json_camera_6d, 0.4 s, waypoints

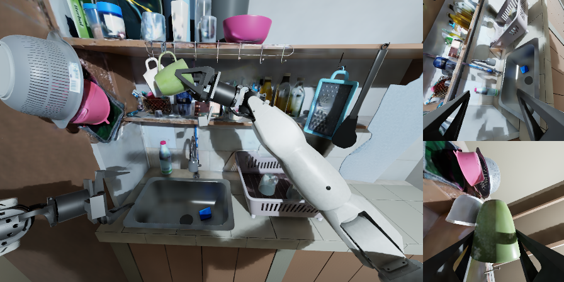R -80 -163 388, -94 -29 -19, 16 10 -98, 71. L -245 139 434, 64 -7 76, 15 99 -4, 89. Base. Camera 742, 1 -90 -44
{"right": {"position": [-0.080, -0.163, 0.388], "rotation": [-0.304, 0.951, 0.051, 0.163, 0.105, -0.981], "gripper": 0.071}, "left": {"position": [-0.245, 0.139, 0.434], "rotation": [0.752, -0.139, -0.645, 0.149, 0.988, -0.038], "gripper": 0.089}, "base": [0.000, 0.000, 0.000]}

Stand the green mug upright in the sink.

{"right": {"position": [-0.078, -0.162, 0.375], "rotation": [-0.310, 0.949, 0.053, 0.154, 0.105, -0.982], "gripper": 0.030}, "left": {"position": [-0.244, 0.139, 0.434], "rotation": [0.750, -0.139, -0.646, 0.150, 0.988, -0.038], "gripper": 0.090}, "base": [0.000, 0.000, 0.000]}
